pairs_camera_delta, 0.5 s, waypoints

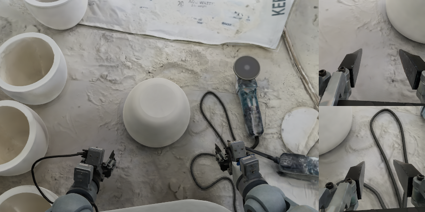R 202 122 1133, -19 -40 89, 96 -25 10, 41. L -171 140 1105, 12 -40 91, 98 17 -5, 51. Camera 1201, 0 -33 -94

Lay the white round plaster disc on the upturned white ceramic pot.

R: position x=+133 y=+12 z=-30 rotation rx=-10.7 ry=+6.1 rz=+12.9 grip=-1 | L: position x=-64 y=-16 z=-85 rotation rx=-10.9 ry=-1.4 rz=+1.2 grip=+5
